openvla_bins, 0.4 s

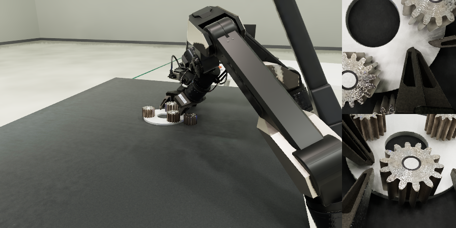R 4 -20 995, -46 50 -74, -88 -16 44, 77. L 30 -7 948, -44 58 68, 70 -26 67, 0. Camera 332, 0 -94 -34

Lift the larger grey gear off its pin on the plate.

127 128 128 129 127 130 92 128 127 128 128 128 128 0
